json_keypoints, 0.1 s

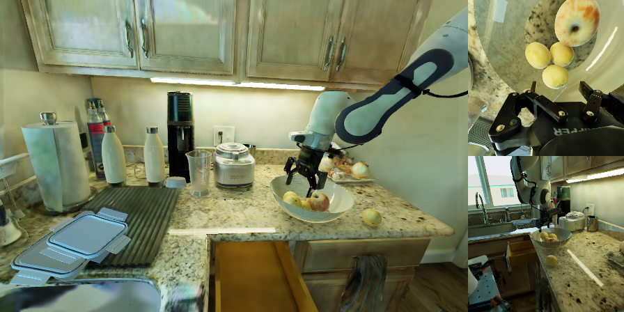R 549 214 115, 5 17 -98, -97 -20 -9, 82. Camera 89 679 439, 86 -39 -32, -40 -92 5
{"arm": {"points": [542.5, 193.1, 233.5, 598.4, 224.1, 120.0, 499.4, 203.3, 110.9]}}

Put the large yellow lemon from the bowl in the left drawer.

{"arm": {"points": [542.3, 187.1, 192.4, 601.4, 231.9, 85.0, 503.6, 206.9, 69.4]}}
